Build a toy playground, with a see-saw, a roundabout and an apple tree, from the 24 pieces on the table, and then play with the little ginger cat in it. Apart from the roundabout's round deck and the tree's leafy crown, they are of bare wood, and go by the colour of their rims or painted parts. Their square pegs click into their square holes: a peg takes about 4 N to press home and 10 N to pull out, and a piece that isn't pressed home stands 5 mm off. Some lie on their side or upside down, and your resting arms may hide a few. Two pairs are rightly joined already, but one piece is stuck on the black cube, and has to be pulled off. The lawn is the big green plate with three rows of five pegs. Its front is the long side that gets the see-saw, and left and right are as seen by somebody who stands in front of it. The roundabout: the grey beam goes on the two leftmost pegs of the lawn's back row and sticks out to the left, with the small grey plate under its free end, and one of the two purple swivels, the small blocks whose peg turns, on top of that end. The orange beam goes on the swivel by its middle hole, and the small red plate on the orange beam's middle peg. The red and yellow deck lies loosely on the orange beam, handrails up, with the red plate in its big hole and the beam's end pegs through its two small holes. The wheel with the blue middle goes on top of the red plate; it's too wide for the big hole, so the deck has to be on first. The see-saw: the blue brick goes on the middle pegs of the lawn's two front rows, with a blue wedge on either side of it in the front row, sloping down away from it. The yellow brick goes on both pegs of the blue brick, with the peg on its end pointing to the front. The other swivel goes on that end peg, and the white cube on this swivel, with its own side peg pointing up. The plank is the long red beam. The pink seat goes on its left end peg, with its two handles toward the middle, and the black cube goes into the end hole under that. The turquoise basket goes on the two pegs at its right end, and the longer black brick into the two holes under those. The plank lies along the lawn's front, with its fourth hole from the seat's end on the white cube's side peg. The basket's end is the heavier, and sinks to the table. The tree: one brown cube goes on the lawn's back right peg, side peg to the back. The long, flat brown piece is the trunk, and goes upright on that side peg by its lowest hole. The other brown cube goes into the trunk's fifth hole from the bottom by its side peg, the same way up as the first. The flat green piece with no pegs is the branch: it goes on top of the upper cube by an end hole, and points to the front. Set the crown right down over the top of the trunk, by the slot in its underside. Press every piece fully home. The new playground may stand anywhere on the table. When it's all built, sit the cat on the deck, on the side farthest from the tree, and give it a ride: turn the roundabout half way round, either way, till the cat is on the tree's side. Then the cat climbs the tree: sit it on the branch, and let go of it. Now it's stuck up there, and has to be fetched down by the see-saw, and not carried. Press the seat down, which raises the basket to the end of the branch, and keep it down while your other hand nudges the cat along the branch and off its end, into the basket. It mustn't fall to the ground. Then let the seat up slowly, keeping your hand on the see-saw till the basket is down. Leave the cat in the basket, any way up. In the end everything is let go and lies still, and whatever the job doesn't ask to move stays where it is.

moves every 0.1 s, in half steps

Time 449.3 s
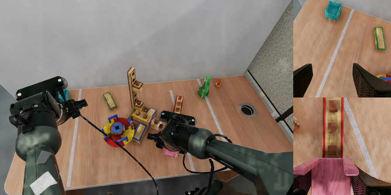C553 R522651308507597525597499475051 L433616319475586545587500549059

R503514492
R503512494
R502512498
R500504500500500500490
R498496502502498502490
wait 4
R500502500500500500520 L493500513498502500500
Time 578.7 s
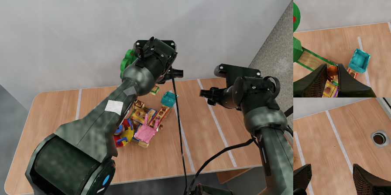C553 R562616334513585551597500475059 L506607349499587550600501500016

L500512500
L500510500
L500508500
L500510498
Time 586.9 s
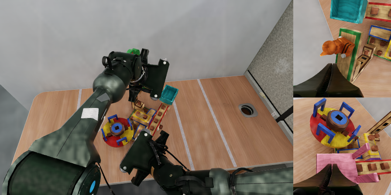C553 R494638300462570560553464576000 L498612352517581556474558423000

R499538494
R499538494
R500534496
R500530498
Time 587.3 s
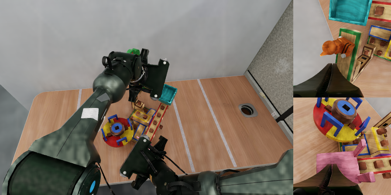C553 R494644299463571560553464576000 L498612352517581556474558423000

R500524500
R500520500
R500516500
R502512500
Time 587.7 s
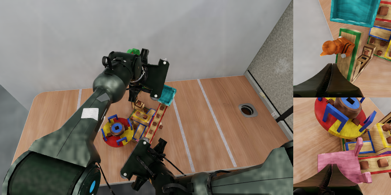C553 R493648298463571560554464576000 L498612352517581556474558423000

R502510500
R502506502
R504504502
R506504501
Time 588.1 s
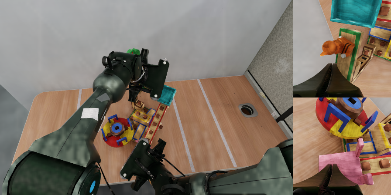C553 R493648298462570560554464576000 L498612352517581556474558423000

R506504501
R506504501
R506504501
R506504501
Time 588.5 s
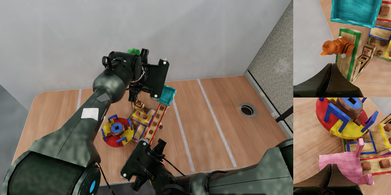C553 R493648298462570560553464576000 L498612352517581556474558423000

R506504501
R506504501
R506502501
R506502501
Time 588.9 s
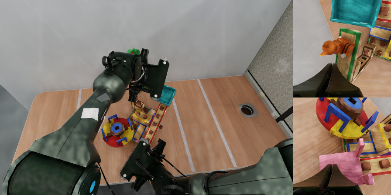C553 R493648298462570560553463576000 L498612352517581556474558423000

R506502503
R504502500
R504502500
R504502500
hold
L502504500
L504510500498500500500
L504514500
L504514502
L510510499
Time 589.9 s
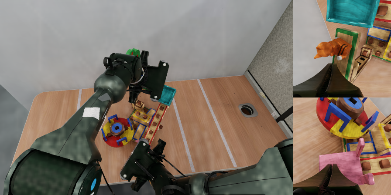C553 R493648298462570560553463576000 L498614352517582555474557422000

L517504494
L523500490
L521498490
L519496492
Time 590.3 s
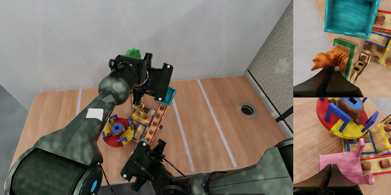C553 R493648298462570560553463576000 L501615350517583554474556422000

L519494490
L519492490
L519492490
L526492485502502500500
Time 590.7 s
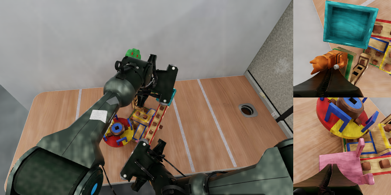C553 R493648298462570560553463576000 L505615349517583554474556422000

L534490480
L539490476
L539492474
L529492477
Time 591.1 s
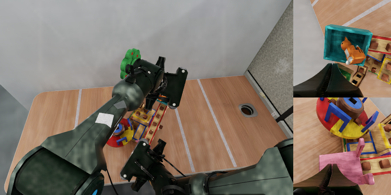C553 R493648298462570560553463576000 L511615346518582554473557422000

L520492482
L509492489
L503492492
L498492496
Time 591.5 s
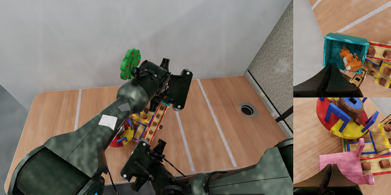C553 R493648298462570560553463576000 L514615345518582554474557422000

L496492496
L496492496
L496492496
L496492498
L498494498
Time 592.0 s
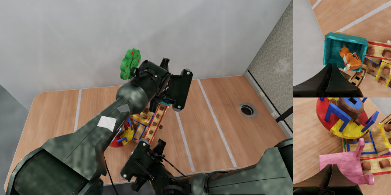C553 R493648298462570560553463576000 L513614344517582554474557422000

L498498500
hold
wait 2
R500498500 L497484494
R500496498 L496470485
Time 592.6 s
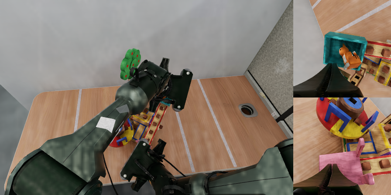C553 R493648298462570560553463576000 L513613343517582554474557422000

R502490498 L483446474500496496500
R502486498 L473426467501492494500
R498482500 L432420460502468482539
R496478502 L396422456501444470539
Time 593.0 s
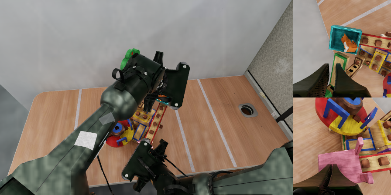C553 R495648298463572559553464577000 L506602338515581557484559421019

R492472503 L373436450501426458540
R487468505 L367452443501420454531
R485464506504500504500 L378470436501420452518
R481458508505498507500 L389480434503420452507
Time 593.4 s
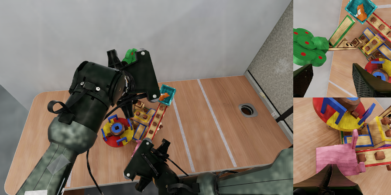C553 R497647298466574558553464577000 L484592329506576565533560427058

R477454508505498509500 L398492441503420452500
R475454507507496509500 L403502447503420452500
R475452507507496509500 L408518462501418452500
R475452507507496509500 L412528472501418452500
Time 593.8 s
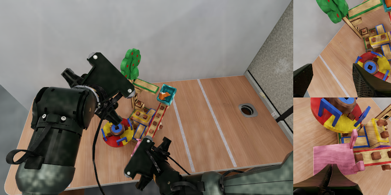C553 R497645298466574559553464577000 L467593320493574567575548454058

R475452507505496509500 L413542488499418452500
R475452509505498509500 L413550503499418452500
R475452509505496509500 L410558512499418454500
R477452510507496509500 L409566518499418454500
